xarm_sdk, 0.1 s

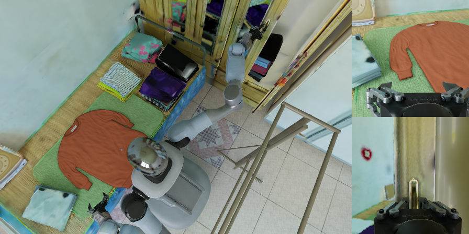R -84 -1117 613, -24 -97 1, -97 24 0, 19. L 288 340 164, 76 -20 -61, -25 -97 0, 103. Camera -170 87 1613, 21 -32 -92, -84 -54 0
right.set_servo_cartesian([-83.5, -1117.1, 613.2, -15.2, -89.5, 91.6])
right.set_gripper_position(154)
left.set_servo_cartesian([288.4, 339.5, 163.8, 179.7, -52.1, -14.2])
left.set_gripper_position(850)

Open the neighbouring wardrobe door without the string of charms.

right.set_servo_cartesian([-70.8, -1087.7, 612.3, -70.1, -89.9, 141.6])
right.set_gripper_position(0)
